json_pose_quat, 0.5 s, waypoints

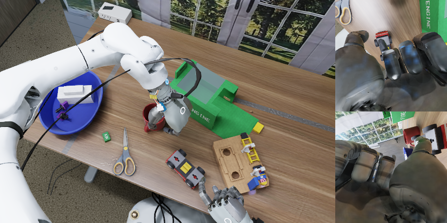R 353 -42 138, 86 40 -33, 1 -65 -76, 54, tips -63 -130 235, -59 -195 236, -23 -142 136, -2 -144 133, 17 -151 126. L 437 160 229, 11 45 -89, 27 -87 -41, 24, tips -77 146 218, -76 178 219, -45 148 126, -24 150 123, -4 157 116. Camera 111 14 1034, 43 16 -89, 35 -94 0
{"right": {"position": [0.353, -0.042, 0.138], "rotation": [0.368, -0.790, 0.202, -0.448], "gripper": 0.054, "thumb": [-0.063, -0.130, 0.235], "index": [-0.059, -0.195, 0.236], "middle": [-0.023, -0.142, 0.136], "ring": [-0.002, -0.144, 0.133], "little": [0.017, -0.151, 0.126]}, "left": {"position": [0.437, 0.160, 0.229], "rotation": [0.221, -0.964, -0.120, -0.084], "gripper": 0.024, "thumb": [-0.077, 0.146, 0.218], "index": [-0.076, 0.178, 0.219], "middle": [-0.045, 0.148, 0.126], "ring": [-0.024, 0.150, 0.123], "little": [-0.004, 0.157, 0.116]}}

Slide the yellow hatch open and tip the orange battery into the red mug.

{"right": {"position": [0.350, -0.035, 0.122], "rotation": [0.355, -0.802, 0.018, -0.480], "gripper": 0.068, "thumb": [-0.066, -0.125, 0.235], "index": [-0.062, -0.202, 0.236]}, "left": {"position": [0.438, 0.161, 0.228], "rotation": [0.221, -0.964, -0.120, -0.085], "gripper": 0.026, "thumb": [-0.077, 0.147, 0.218], "index": [-0.076, 0.177, 0.219]}}
